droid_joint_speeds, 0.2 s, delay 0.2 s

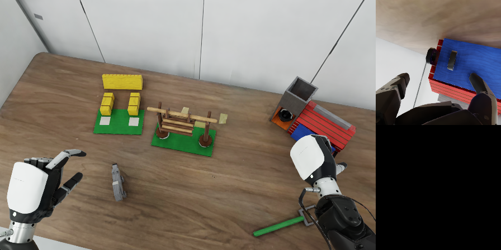R joints -25 -49 42 -3 -106 -4 22, 528 -343 70, 57 -71 -42, 67 69 -27, 90, tips -15 96 180, -13 212 171, -12 129 110, -34 125 105, -51 127 109. L joints 24 21 4 -42 55 4 2, 327 247 165, 64 -48 -60, 64 -11 76, 46, tips 55 122 171, 51 190 164, 41 132 105, 62 129 97, 78 128 96. Camera 169 -42 764, 46 10 -88, 22 -98 0

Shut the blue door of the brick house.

[0.00, 0.00, 0.00, -0.01, 0.00, 0.00, 0.01, 0.06, 0.000, 0.000, 0.000, 0.000, 0.000, 0.000, 0.000, 0.000, 0.000, 0.000, 0.000, 0.000, 0.000, 0.000, 0.000, 0.00, 0.00, 0.00, 0.00, 0.00, 0.00, 0.00, 0.51, 0.000, 0.000, 0.000, 0.000, 0.000, 0.000, 0.000, 0.000, 0.000, 0.000, 0.000, 0.000, 0.000, 0.000, 0.000]
